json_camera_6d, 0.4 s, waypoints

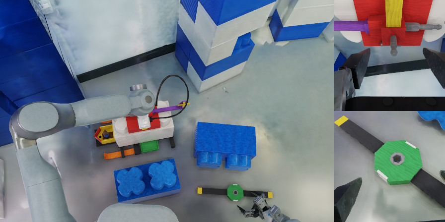R 381 435 1468, -49 -21 84, 74 -61 28, 100. L -115 -9 1300, -9 7 99, -98 18 -10, 69. Camera 1570, 2 -40 -92
{"right": {"position": [0.381, 0.435, 1.468], "rotation": [-0.456, -0.765, -0.455, 0.741, -0.609, 0.282], "gripper": 0.100}, "left": {"position": [-0.115, -0.009, 1.300], "rotation": [0.187, 0.981, -0.049, -0.979, 0.181, -0.097], "gripper": 0.069}}

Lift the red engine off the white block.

{"right": {"position": [0.381, 0.435, 1.468], "rotation": [-0.456, -0.765, -0.454, 0.741, -0.609, 0.281], "gripper": 0.101}, "left": {"position": [-0.120, -0.001, 1.380], "rotation": [0.178, 0.983, -0.051, -0.980, 0.173, -0.095], "gripper": 0.070}}
